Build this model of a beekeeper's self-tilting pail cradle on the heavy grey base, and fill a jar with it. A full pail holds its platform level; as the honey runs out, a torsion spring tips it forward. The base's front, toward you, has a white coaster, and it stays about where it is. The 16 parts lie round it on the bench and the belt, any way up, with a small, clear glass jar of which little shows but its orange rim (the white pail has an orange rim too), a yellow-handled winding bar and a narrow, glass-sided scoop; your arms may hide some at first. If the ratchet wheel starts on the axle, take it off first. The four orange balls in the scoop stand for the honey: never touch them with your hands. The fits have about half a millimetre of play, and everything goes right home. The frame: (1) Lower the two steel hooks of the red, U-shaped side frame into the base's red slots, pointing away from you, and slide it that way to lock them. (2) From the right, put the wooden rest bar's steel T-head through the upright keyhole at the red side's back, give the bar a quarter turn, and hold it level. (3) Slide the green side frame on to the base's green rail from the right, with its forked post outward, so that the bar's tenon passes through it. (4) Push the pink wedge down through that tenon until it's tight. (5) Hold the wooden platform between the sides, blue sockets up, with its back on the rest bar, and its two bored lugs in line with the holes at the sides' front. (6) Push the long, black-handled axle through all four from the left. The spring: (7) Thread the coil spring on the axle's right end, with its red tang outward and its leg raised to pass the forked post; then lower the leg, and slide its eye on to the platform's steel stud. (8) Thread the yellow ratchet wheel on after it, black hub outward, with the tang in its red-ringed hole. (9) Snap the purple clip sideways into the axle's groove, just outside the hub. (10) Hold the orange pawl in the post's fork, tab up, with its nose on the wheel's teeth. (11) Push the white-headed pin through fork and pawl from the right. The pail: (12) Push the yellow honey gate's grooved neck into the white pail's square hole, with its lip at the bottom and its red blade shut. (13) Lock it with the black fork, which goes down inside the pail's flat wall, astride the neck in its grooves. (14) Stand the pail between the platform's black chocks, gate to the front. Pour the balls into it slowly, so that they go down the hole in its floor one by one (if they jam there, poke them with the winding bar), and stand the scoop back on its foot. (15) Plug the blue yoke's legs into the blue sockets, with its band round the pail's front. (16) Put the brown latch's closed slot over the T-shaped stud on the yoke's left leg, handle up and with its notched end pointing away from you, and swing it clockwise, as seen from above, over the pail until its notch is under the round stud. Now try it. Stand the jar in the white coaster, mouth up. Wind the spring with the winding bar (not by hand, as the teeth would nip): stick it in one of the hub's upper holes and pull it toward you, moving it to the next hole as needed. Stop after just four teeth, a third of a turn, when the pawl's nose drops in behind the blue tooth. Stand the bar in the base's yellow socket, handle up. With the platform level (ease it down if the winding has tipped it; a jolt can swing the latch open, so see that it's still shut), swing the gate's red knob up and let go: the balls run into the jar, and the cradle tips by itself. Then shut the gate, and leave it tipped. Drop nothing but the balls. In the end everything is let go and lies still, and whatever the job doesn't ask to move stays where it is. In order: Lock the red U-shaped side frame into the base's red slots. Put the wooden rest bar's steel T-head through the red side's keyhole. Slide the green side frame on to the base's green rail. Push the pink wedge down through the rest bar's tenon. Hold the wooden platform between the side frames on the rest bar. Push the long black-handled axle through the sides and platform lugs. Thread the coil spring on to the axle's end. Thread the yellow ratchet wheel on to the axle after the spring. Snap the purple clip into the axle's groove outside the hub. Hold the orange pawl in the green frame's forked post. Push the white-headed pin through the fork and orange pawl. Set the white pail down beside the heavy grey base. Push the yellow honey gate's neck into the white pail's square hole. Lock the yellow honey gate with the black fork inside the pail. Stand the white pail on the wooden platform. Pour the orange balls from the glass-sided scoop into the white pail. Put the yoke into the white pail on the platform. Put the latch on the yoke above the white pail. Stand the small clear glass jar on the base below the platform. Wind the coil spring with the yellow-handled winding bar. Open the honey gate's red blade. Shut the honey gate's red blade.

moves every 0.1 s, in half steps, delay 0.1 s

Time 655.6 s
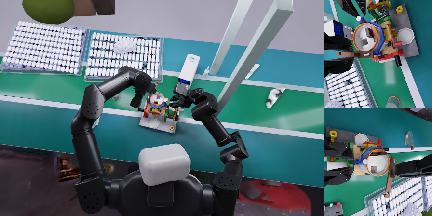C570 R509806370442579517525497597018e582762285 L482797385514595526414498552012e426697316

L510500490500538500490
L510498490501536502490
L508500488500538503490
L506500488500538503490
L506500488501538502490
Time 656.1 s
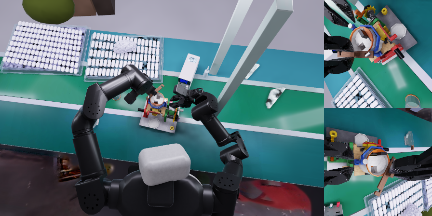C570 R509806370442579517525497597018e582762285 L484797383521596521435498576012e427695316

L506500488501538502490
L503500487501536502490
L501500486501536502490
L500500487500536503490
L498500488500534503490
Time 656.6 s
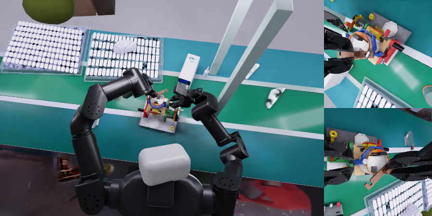C570 R509806370442579517525497597018e582762285 L486797379526596513465497593012e427693315

L499500493501522502490e490502498
L499500493501520502490e489504499
L498500491500522500490
L498500491500522500490
L496500495500512500490
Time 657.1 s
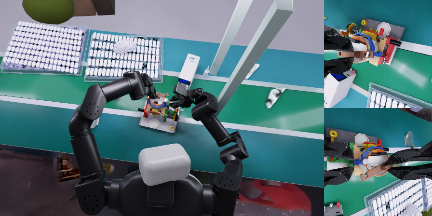C570 R509806370442579517525497597018e582762285 L487797377528596507487496599012e425693315

L496500495500512500490
L496500495500518500490
L495500494501520502490
L496500495501516502490
L495500494500518500490
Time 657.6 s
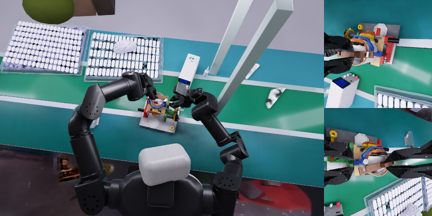C570 R509806370442579517525497597018e582762285 L487797375528596503504496600012e425693314

L495500494500520500490
L495500497500512500490
L495500494500514503490
L494500492500518503490
L494500492498514501490
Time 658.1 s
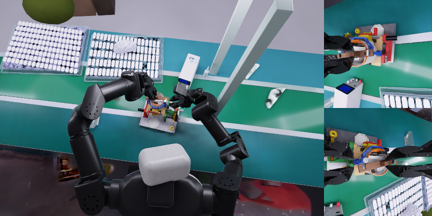C570 R509806370442579517525497597018e582762285 L487797374528596500517495598013e424693314

L494502492498512501490
L494502492498514501490
L495502494498508501490
L496504495
L496504495
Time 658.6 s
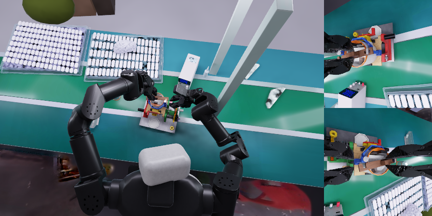C570 R509806370442579517525497597018e582762285 L487796373528596498527495596015e424693314

L496504495
L496504495
L496504495
L496504495
L496504495
L496504495
L496504495
L496504495
L496504495
L496504495
L496502498498490501490
L497502500497480500490
L500502503499476498490
L501500504500476500490
L498498504499480498490
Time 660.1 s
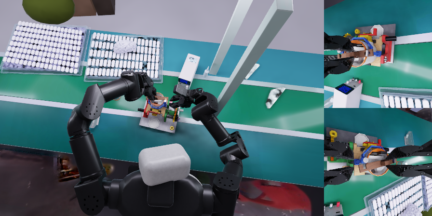C570 R509806370442579517525497597018e582762285 L486797374528596501511496599013e424692314

L499496506500482497490
L499496508501480494490
L501494507501484494490
L501494504500492497490
L503496503
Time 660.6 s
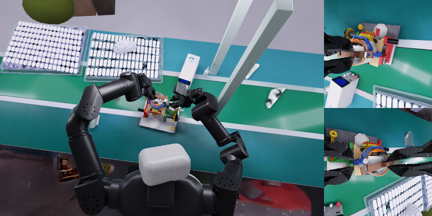C570 R509806370442579517525497597019e582762285 L485797375530595505498496600012e422692314

L503496503
L504496502
L504496502
L504496502
L504496502
L504496502
L504496502
L503496503
L503496503
L503496503
L503496503
L506494501500504497490
L507494499499506496490
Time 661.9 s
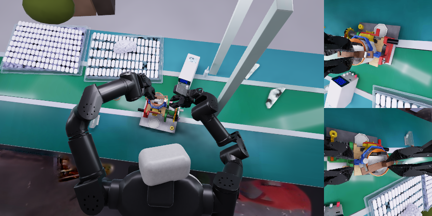C570 R509806370442579517525497597018e582762285 L486797375530595504498496600012e422692314

L503496500
L500498503
L500498503
L500498503
L500498503
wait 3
L499498498500510500490
L499500496501518502490
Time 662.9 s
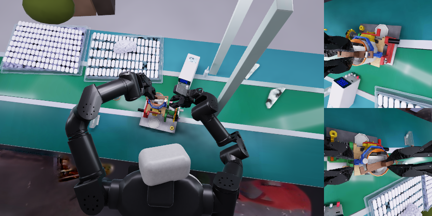C570 R509806370442579517525497597019e582762285 L486796375532595503502497600012e422693314

L497500497501518502490
L496502495500518503490
L497504493500520503490
L498504494500514503490
L497504493500512503490
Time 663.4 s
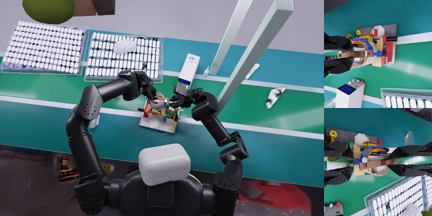C570 R509806370442579517525497597019e582762285 L486796374531595498519496598013e422693314

L497506493500516503490
L497506493500510503490
L498506494
L498506494
L498506494
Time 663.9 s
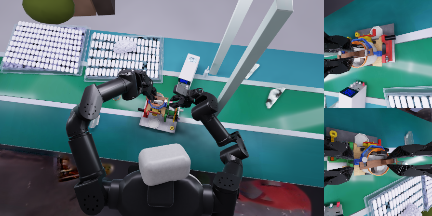C570 R509806370442579517525497597019e582762285 L486796373530595497525495597014e422693314

L498506494
L498506494
L498506494
L498506494
L499504496
L499504496
L499504496
L499504496
L499504496
L499506498498492501490
L498508501500482503490
L500506500500478503490
L500504500498478504490
L503500503498486501489
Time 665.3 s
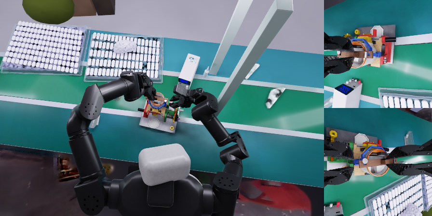C570 R509806370442579517525497597019e582762285 L486797373528596500513496599012e423692314

L501500502500496500489
L501500502502498499489
hold
hold
hold
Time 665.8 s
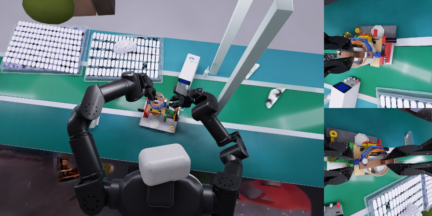C570 R509806370442579517525497597019e582762285 L486797374527596501509496599012e424692314

hold
L502500499497506500490
L500502497498514501490
L499502496498518501490
L499502493500520500490
L499502496500512500490
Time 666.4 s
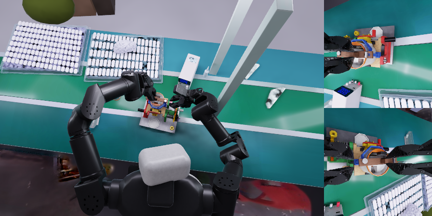C570 R509806370442579517525497597019e582762285 L486797373527596498519497598012e424692314

hold
hold
hold
L500502500500502500514
L500502500500502500507
L500500500500500500505
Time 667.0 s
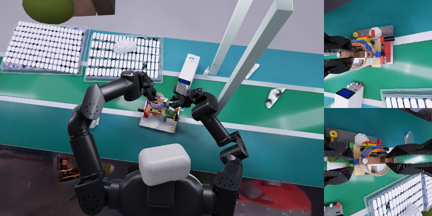C570 R509806370442579517525497597019e582762285 L486797372527596497522497597015e424693314

L501496504
L501496504
L501496504
L498484504
L494474505
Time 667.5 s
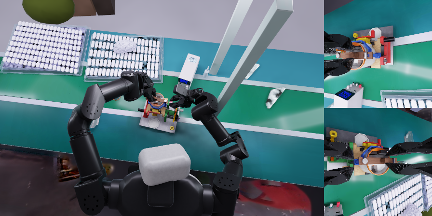C570 R509806370442579517525497597019e582762285 L486797372527596496523498597018e424693314

L492466506
L492466506
L492466506
L493468508
L496478508
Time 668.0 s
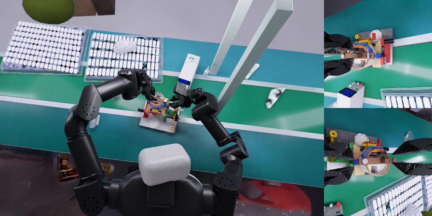C570 R509806370442579517525497597019e582762285 L484791372527596496523498597018e422689313

L499488506
L501494504
L501494507
L501494507
L501494507
L501494507
L501494507
L501494507
L502496506
L501496504
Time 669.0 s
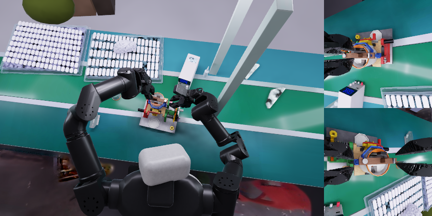C570 R509806370442579517525497597019e582762285 L483789372527596496522498597018e422688312

hold
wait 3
L506486542510488490500e494504499
L503458621523464471500e484512500
L492448643526458469500e482516499
L484470582515476483500e489510499
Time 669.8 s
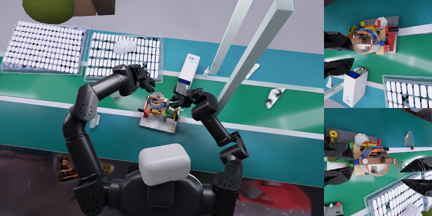C570 R509806370442579517525497597019e582762285 L484784387538592511506485599018e420689312

L498494517503496495500
L500504497
L499504498
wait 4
L500508503499496498500e496508501
L502522509498486491500e485528504
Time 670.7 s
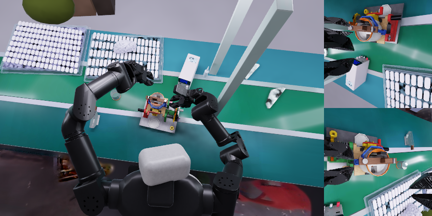C570 R509806370442579517525497597019e582762285 L483782393541589517499481598018e418692312

L496542521496474480500e468556502
L480562529495460471500e453582499
L446582536492446471500e443600490
L407600534487436472500e436610478
L364614525485428479500e431612463
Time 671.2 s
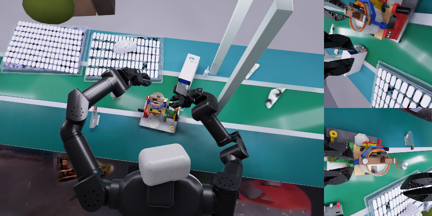C570 R509806370442579517525497597019e582762285 L476795401550581530465487593018e409707311

L320626509484424487500e429604450
L297624487484424493500e431588440
L286618465482430499500e438572437
L300600450483442504500e449554441
L342572451487456506500e461536452
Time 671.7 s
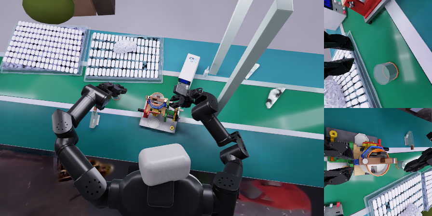C570 R509806370442579517525497597019e582762285 L429825399529584546416500555018e394729299

L401542464491472505500e476520470
L465514485497488500500e490508488
L496500498
hold
hold
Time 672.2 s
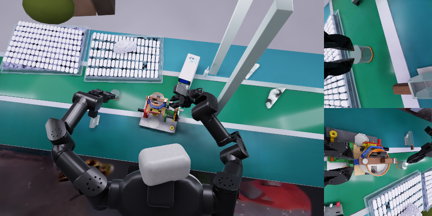C570 R509806370442579517525497597019e582762285 L412833393520587546408500540018e389733293

hold
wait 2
L500500500500500500540
L500500500500500500540
L500500500500500500540
L500500500500500500533
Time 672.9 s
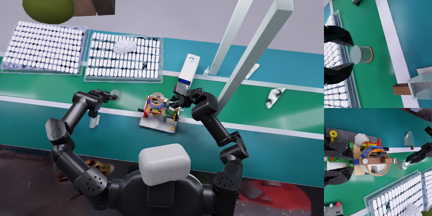C570 R509806370442579517525497597019e582762285 L412833393520587546408500540055e389734293

L500500500500500500522
L500500500500500500513
L500500500500500500505
hold
hold
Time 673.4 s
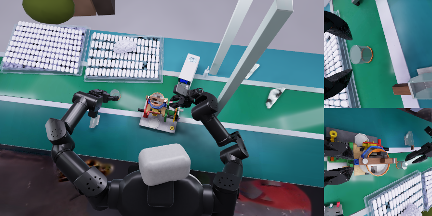C570 R509806370442579517525497597019e582762285 L412833393520587546408500540076e389734293

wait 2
L502510506
L503522510503500500500
L505522509
L504526505502500499500
L505526509
L503526503503500500500
